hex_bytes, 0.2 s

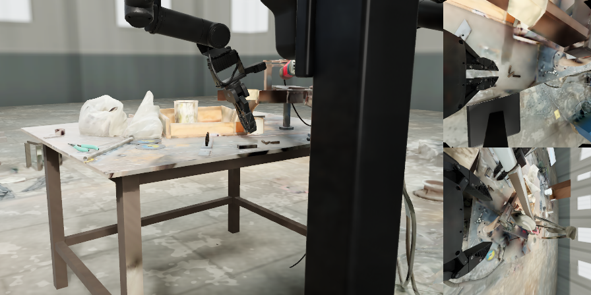R 401 34 1541, -54 56 63, 76 -1 65, 108. L 97 219 1446, 38 91 16, 39 0 -92, 19. Camera 277, 0 19 98, 100 0 0

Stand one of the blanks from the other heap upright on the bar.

80080080080080080000095082E80A7F19A283DD34
